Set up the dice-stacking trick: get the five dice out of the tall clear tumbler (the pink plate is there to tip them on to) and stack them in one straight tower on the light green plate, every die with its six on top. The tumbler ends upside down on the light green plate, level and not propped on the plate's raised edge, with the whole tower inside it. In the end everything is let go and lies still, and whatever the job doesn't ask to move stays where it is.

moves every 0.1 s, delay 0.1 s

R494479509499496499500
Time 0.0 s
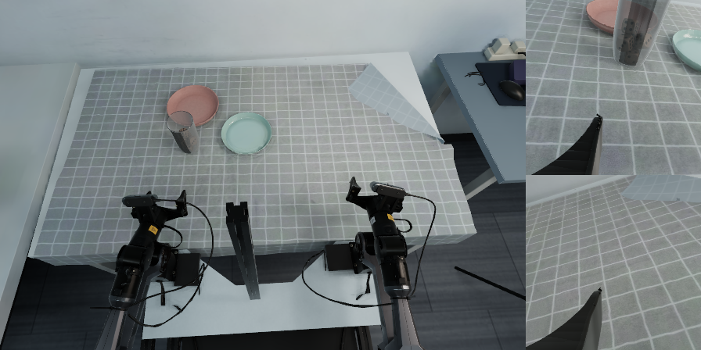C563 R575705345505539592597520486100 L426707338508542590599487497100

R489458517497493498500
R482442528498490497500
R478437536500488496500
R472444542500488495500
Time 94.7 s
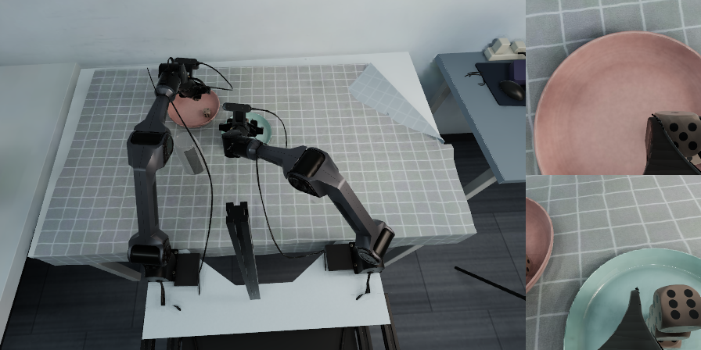C563 R481719412509561579599501488049 L436715440506590543599500488026

R499486484 L498467488506494500490
R498480478500499499500 L498461485507493500490
R497481483 L499468490506495500490
R500465487499493500500 L502462483507495499490
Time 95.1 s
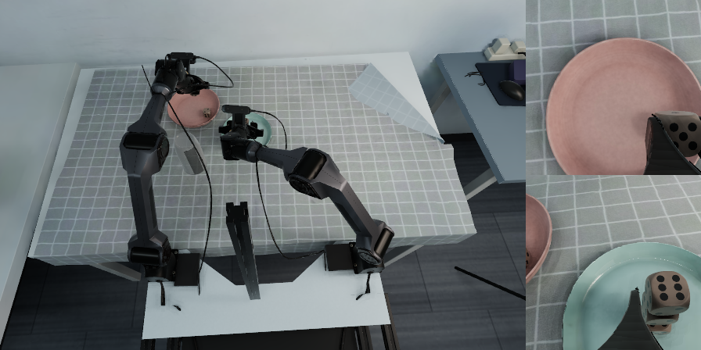C563 R481716408511561579599499487049 L436705436504587549600499493026

R503451489498488500500 L504456474507494498490
R510445496498486500500 L509459466507495498490
R513447504499486501500 L512463465507496498490
R517454510499487500500 L514471466505497499490
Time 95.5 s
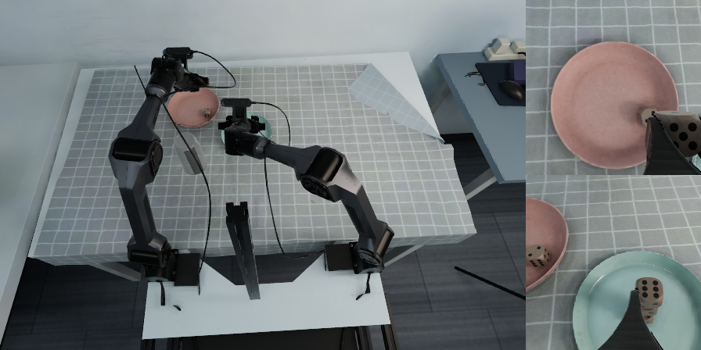C563 R482703405503563578600499497049 L439692428504584554600497497026

R512471508499491500500 L508483477503498500490
R515474509499491499500 L509489476502499500490
R518473510499489500500 L511491471502500499490
R524467513500487499500 L516490465
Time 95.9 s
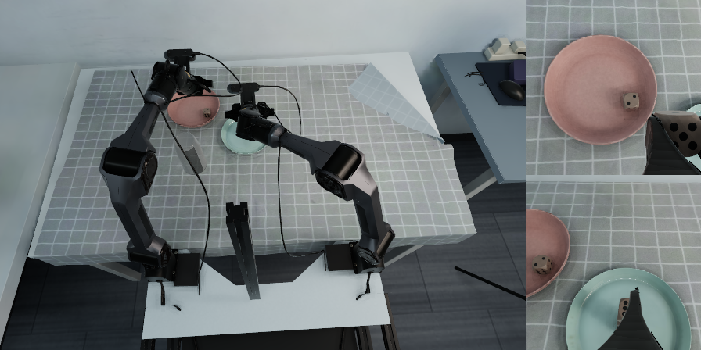C563 R487693408496565576600498506049 L444686419504582557600496498026

R518473510501491500500 L512491475
R517488510501491500500 L512493475503500499490
R518503511500489500500 L513496471503501499490
R521510513499487500500 L517497465502502498490
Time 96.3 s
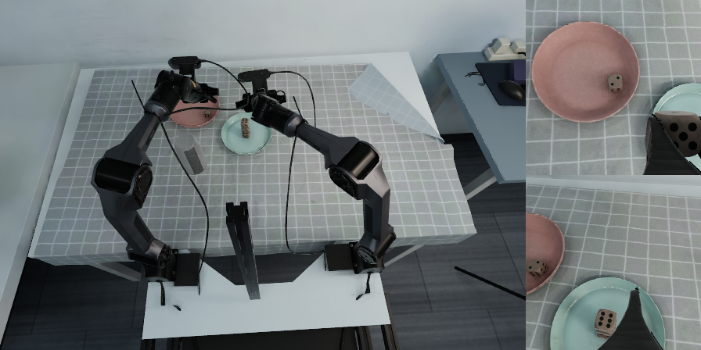C563 R494688412490566575599498515049 L450684409506581558600495497026

R516505511500490501500 L513496475
R507498506502494502500 L513498475502502499490
R499493502503496502500 L515500472502503499490
R497491500503497502500 L518502465502504499490
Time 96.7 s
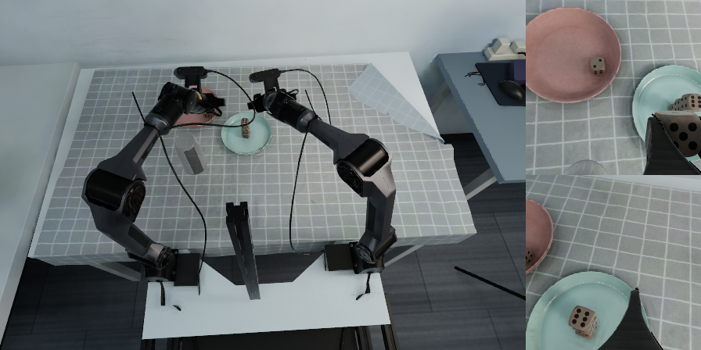C563 R500692415485568572597498522049 L456683399510581558599492493026

R497491500503497501500 L513501475
R497491500502498501500 L513504476501503499490
R497493500 L515507474500503499490
R498496500 L519511468500505499490
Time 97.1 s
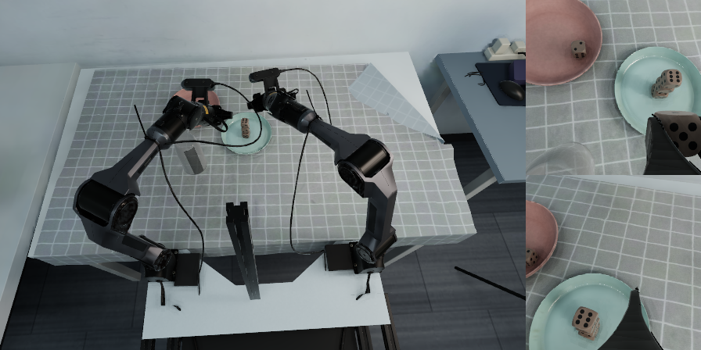C563 R500691415483567572597498524049 L462684390514580558599491489026

R498497500 L514507477500503500490
R499497500 L513511479500503500490
L515516478499504501490
L518522473498505501490
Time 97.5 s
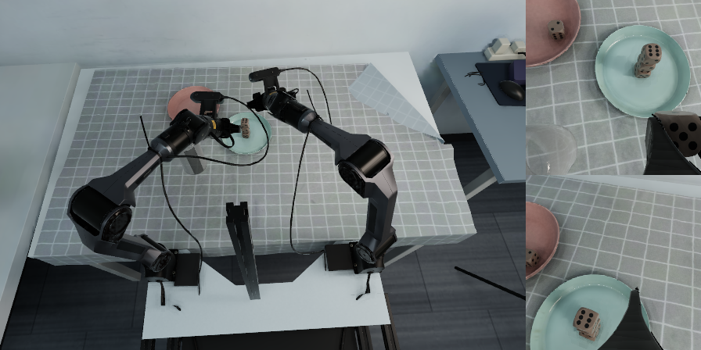C563 R500690415483567573597498524049 L469688381518581556598490484026

L512517481498504501490
L511520484498503502490
L512525485497503503490
L515533482495503504490
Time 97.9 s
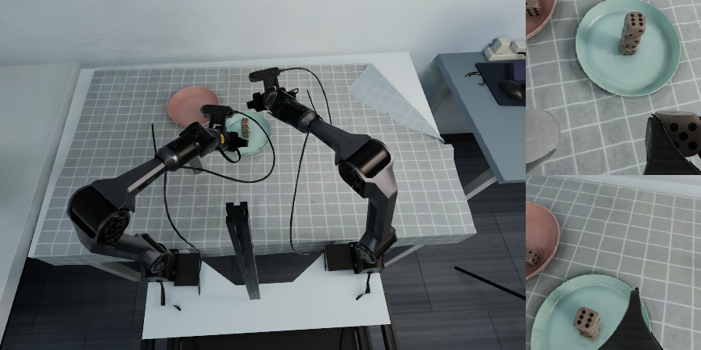C563 R500690415483567572597499524049 L474694374520583552597490479026

L510528488496502504490
L508532490496501505490
L508535492495500505490
L510540492494500506490
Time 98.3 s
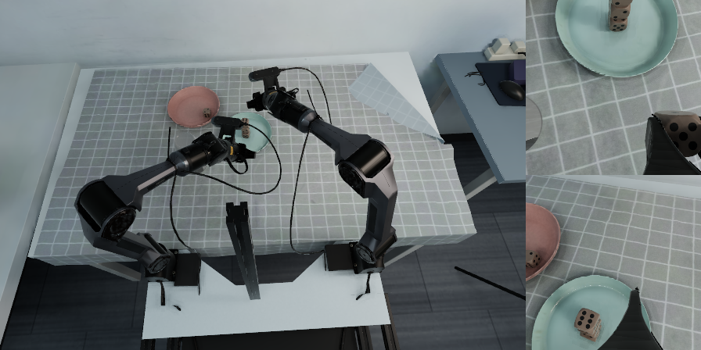C563 R499690415483566573597499524049 L479703369518586547597492477026

L507532494496500505490
L504528496497500505490
L502525498497500504490
L502524499497499504490
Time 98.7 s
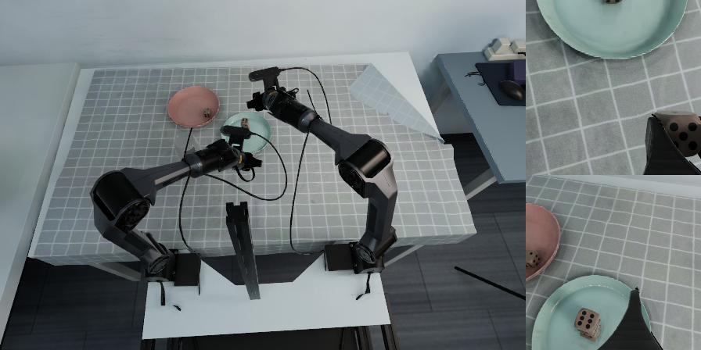C563 R499690415483566573597499524049 L482713367514590542597495477026

L501522499498499504490
L501518499498499504490
L500515500499500503490
L500513500
